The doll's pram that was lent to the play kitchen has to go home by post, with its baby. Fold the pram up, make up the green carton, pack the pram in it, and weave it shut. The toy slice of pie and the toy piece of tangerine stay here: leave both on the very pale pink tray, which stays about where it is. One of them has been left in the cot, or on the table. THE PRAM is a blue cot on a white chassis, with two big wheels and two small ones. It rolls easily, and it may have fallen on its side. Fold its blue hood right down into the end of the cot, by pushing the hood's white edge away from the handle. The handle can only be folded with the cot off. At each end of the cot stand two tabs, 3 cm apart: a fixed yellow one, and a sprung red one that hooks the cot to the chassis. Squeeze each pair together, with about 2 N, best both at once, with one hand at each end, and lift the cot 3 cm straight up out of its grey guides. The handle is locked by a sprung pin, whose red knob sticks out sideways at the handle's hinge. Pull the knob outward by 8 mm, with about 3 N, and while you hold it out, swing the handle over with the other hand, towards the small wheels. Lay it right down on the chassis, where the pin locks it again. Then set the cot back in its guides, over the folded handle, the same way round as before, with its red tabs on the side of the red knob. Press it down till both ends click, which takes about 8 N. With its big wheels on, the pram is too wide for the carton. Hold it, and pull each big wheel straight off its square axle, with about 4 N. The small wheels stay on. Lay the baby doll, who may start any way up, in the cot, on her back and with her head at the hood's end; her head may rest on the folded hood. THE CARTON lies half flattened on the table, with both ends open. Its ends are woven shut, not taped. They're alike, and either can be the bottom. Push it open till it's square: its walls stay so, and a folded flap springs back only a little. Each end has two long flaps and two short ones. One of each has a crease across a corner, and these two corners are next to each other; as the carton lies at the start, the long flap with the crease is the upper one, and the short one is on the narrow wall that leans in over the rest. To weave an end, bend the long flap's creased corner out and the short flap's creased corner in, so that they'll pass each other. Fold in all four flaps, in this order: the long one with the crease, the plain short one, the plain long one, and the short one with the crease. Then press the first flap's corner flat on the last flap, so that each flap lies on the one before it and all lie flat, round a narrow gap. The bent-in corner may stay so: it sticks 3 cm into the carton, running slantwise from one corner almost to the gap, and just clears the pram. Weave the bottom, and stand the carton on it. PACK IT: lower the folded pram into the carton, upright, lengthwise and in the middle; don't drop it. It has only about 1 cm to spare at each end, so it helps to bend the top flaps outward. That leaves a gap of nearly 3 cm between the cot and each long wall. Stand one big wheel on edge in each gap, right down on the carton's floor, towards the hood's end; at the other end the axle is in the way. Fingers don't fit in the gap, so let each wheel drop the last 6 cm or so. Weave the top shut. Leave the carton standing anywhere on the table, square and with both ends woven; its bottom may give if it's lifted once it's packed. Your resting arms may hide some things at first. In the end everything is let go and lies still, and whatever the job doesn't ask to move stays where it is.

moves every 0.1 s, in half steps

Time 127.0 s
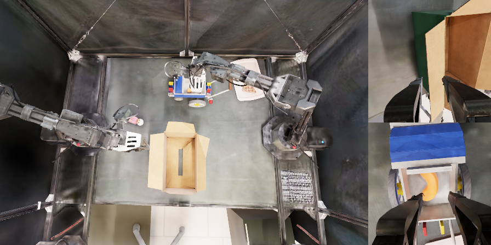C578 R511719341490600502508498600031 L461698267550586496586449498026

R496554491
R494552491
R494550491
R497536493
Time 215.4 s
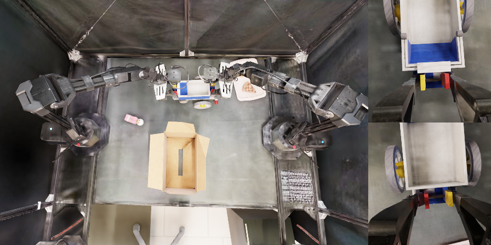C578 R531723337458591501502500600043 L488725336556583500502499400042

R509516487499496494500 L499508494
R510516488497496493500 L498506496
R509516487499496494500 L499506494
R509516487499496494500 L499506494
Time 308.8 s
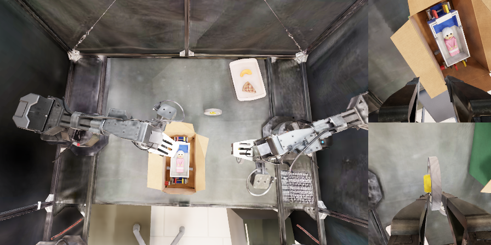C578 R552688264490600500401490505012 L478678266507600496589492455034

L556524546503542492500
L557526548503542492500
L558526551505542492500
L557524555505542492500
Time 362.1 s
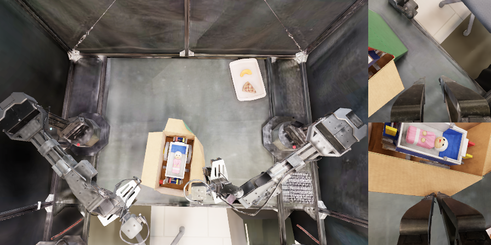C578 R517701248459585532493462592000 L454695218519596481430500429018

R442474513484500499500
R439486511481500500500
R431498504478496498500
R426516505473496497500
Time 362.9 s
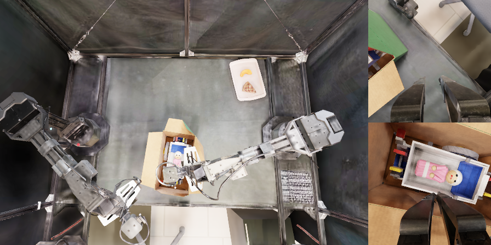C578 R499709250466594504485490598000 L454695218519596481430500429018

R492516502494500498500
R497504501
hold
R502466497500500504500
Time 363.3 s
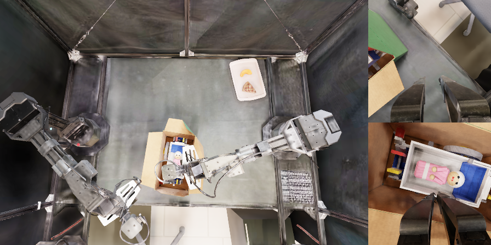C578 R498711251467594503485492598000 L454695218519596481430500429018

R504436493
R504426490498498506500
R528426494497494508500
R552436500497494505500
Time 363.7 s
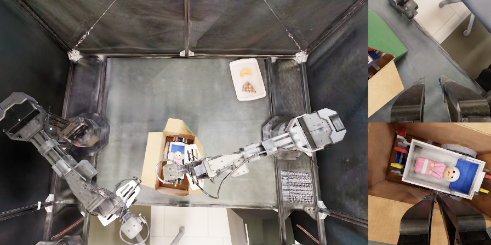C578 R501704251467594502484492598000 L454695218519596481430500429018

R571446505496492502500
R578454507497492501500 L521484497500490496495
R583458508497492501500 L545472496503480492495
R581462507497492501500 L560464496504474490500
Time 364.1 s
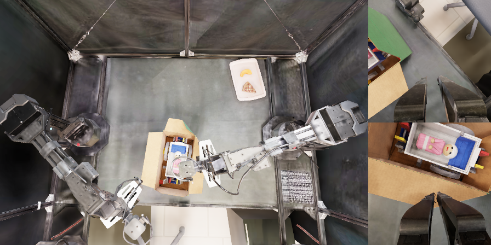C578 R514697253468595499480494598000 L458692218523596483435502424013

R581468507496492502500 L564472496507474493500
R583474511497492501500 L564482496509472494500
R583478511497492501500 L563488498510472495500
R583482511497492501500 L560492498510472495494
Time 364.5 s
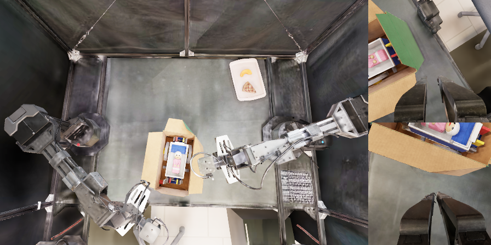C578 R529693256468595496476496597000 L468690217528596493448509415012

R583490511497492501500 L559492500512472493494
R583494511498490499500 L557492501510472495500
R555496507498494499500 L539492501506482494500
R546502506498494499500 L532492502506484494495
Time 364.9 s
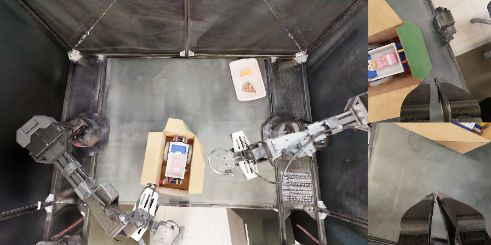C578 R541691258469595493472498596000 L476690217531595502461515409003

R544506505 L531492503504484493495
R546506506498494499500 L531494503503484495500
R540508504 L527494503503486495500
R533506504 L522494502503488495500
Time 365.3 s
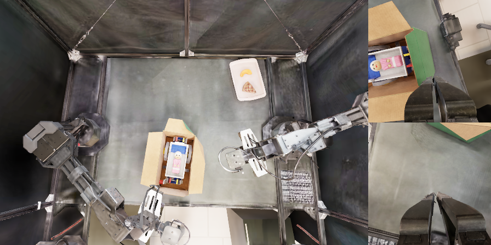C578 R548692259469595491470499595000 L481690217532594507468518407000

R527506503501496498500 L519492503503488495500
R522506500 L515490502500490496500
R517506499 L513492501500492496500
R509504496 L510488504
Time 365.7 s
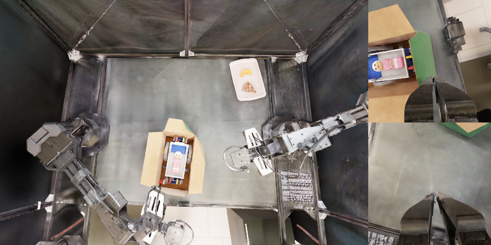C578 R551692260469595490469499595000 L483690217533594510472520406000

R504504498 L506490502
R501504498 L504496500501498498500
R500504500 L503502502502498501500
R497502498 L502508501
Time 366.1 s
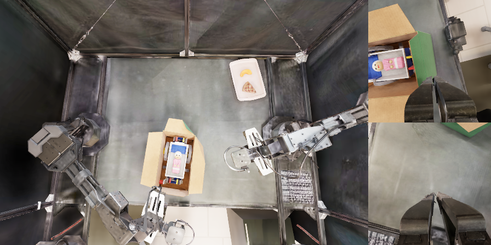C578 R552692260469595490468499595000 L483691217533594511473520406000

L502504501502498501500
L503498499
L502496501
L500492500
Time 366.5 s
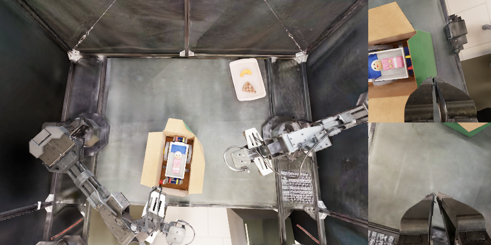C578 R552692260470595491468499595000 L483693217531594512473521406000

L502490501
L503490499
L503490499
R498496499 L502492501
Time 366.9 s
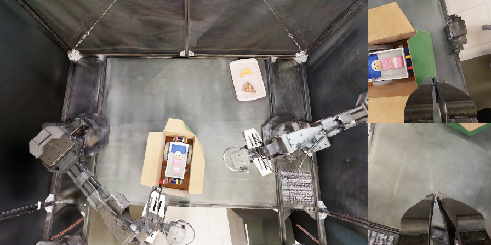C578 R551693260470595491468499595000 L483693217531594512473521406000

L502492501
L502492501
L503492499
L502492501
L502492501
L502492501
L502492501
L502494501
L503492499
L502494501
L502494501
L502494501
L502494501
L502494501
L502494501
L502494501
L501496498
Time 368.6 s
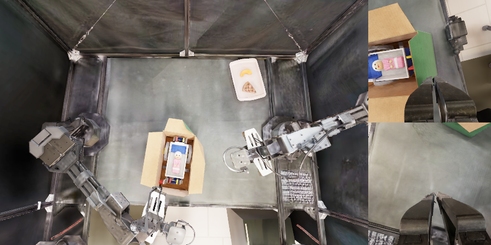C578 R551692260470595491468499595000 L483692217532594512473521406000

hold
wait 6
R489518514510512506500
R478538526520524510500
R472550529528528516500
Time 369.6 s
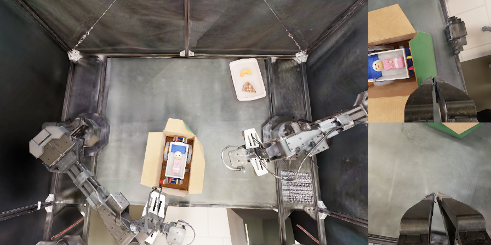C578 R548695262464593500478492597000 L483691217532594512473521406000

R466552531532526520500
R457542515529520528500
R450534504529514533500
R448528485524506537500
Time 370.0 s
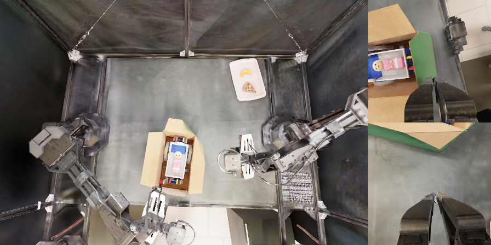C578 R540701263450584520496474597000 L483691217532594512473521406000

R446524470521500542500
R451520450514492542500
R463518443508486536500
R475514453506486528500
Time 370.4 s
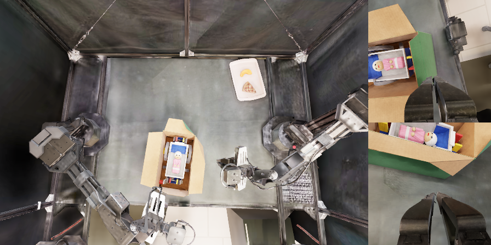C578 R531704254430568522500470595000 L483691217532594512473521406000

R484512461503486521500
R493514467502488515500
R498512470501488513500
R500510478502490508500
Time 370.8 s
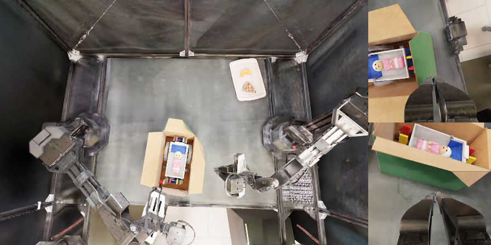C578 R529705247423561516496471595000 L483691217532594512473521406000

R501510484503494507500
R500508488501496506500
R502510489501496506500
R503508492501496506500
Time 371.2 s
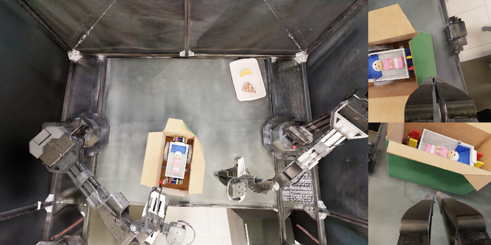C578 R528706243420559512494472596000 L483691217532594512473521406000

R502508497502496504500
R504506500
R503504507
R502502504
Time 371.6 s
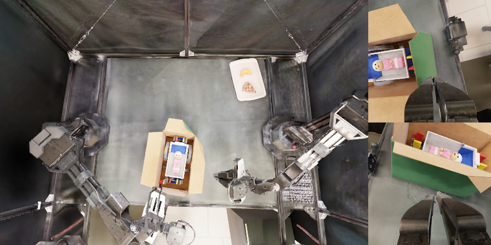C578 R528706241419558511492471596000 L483692217532594512473521406000

R502500501
hold
R500498504
R500498504
R500494504
R500496504
R500494504
R500494504
R498494506
R501498506
R500496504
R501496506
R500494504
R501498506
R500498507
R500494504
R501496506
R500496504
R500496507
R501496506
R501496506
R500494504
R500496504
R500498507
R500496507
R501496506
R478512517498500503500
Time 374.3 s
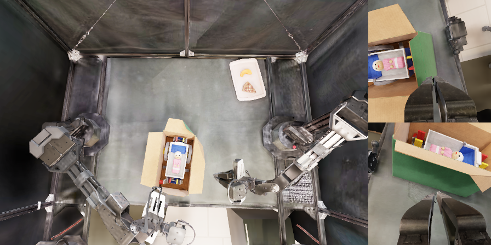C578 R528707241419558510492472596000 L483691217532594512473521406000

R456530529493500503500
R456532536493502503500
R453506536494502501500
R449484524494500498500
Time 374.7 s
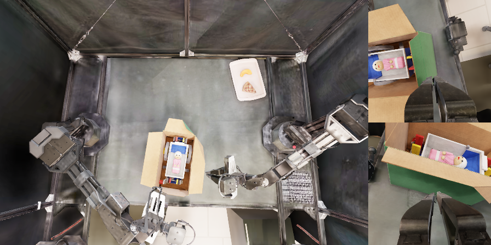C578 R520710243419558506490477597000 L483691217532594512473521406000

R446456518490500489500
R449438517485504479500
R446444518481504471500
R442454517478506467500
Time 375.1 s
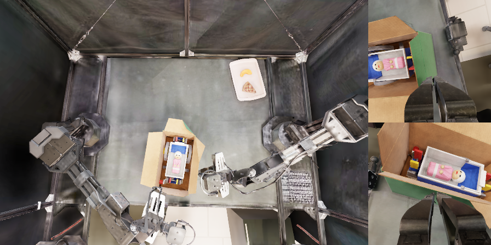C578 R511703244428570501485483597000 L483691217532594512473521406000

R435478520478506464500
R432492521479506463500
R438510520479504463500
R445522519482502462500
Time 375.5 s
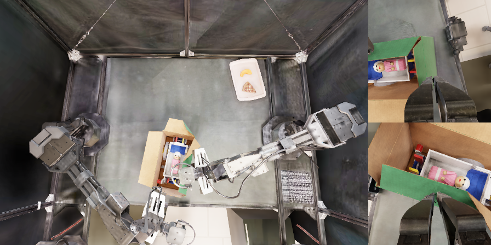C578 R500703245447584492482497598000 L483691217532594512473521406000

R459534519485500464500
R472538518485498467500
R486522515490500479500
R494506513495502490500
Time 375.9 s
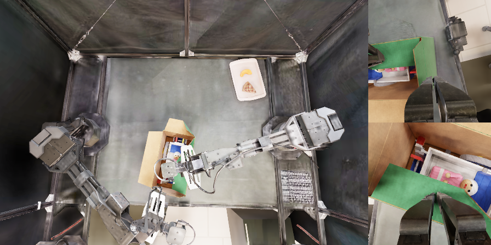C578 R495710246462591485481507598000 L483691217532594512473521406000

R500494512
R501492510
R506460513
R513428518500502504500
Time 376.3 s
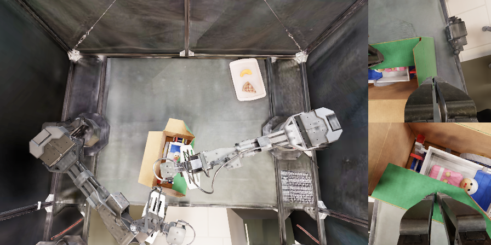C578 R496709246465592486481508598000 L483691217532594512473521406000

R537424516501498503500
R562432514502496504500
R579444510503494502500
R589458509504492500500
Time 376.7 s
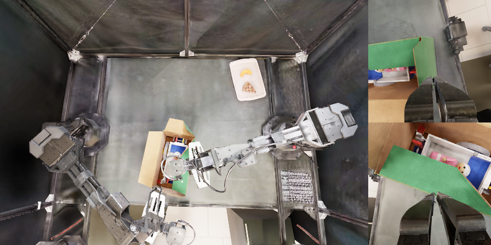C578 R505700248465593486479506598000 L483691217532594512473521406000

R592460509503490499500
R588462511503492499500
R590470515506492499500
R590474515506492499500
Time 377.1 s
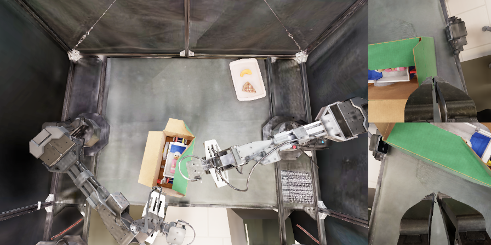C578 R519695250466593487474504597000 L483691217532594512473521406000

R590478515504492500500
R591486518504492498500
R591490520504492498500
R587494520504492498500
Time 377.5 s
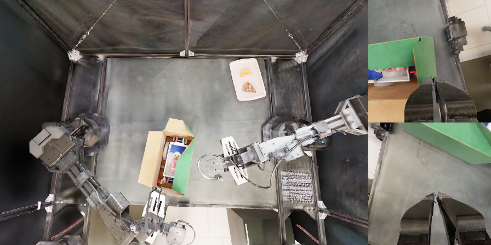C578 R533693253467594487471503596000 L483691217532594512473521406000

R560496514503494499500
R551502513504494498500
R549506512504494498500
R549504512504494498500
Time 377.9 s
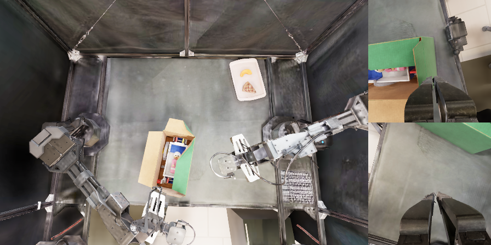C578 R542692254468594488468501595000 L483691217532594512473521406000

R543506511
R536506511
R531506510
R527506510504496498500
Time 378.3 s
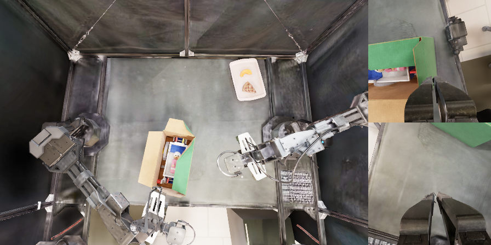C578 R546692256468594488467501594000 L483691217532594512473521406000

R526506507
R526508507
R520508506
R514506504
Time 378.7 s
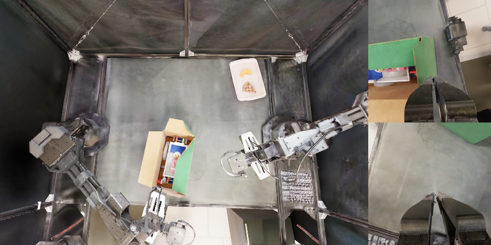C578 R549692256468594488466500594000 L483691217532594512473521406000

R510504504
R508500503500498500500
R508500503
R508502503
R505502503
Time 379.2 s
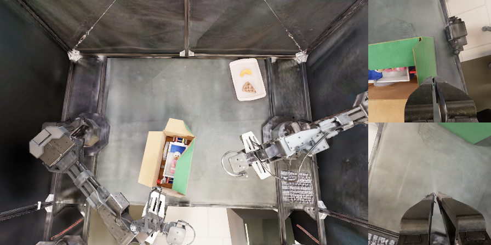C578 R549692256468594488465500594000 L483691217532594512473521406000

R505504503
R506502502
R506502502
R506502502
R508504503
R506502502
R505504503
R505502503
R506502502
R506504502
R506504502
R506502502
R505504503
R505502503
R506502502
R505504503
R506502502
R508504503
R506502502
R505504503
R506504502
R505504503
R505504503 L490526508497502498500
R505502503 L482556517494502498500
R506502502 L479562522492500497500
R506502502 L488536545
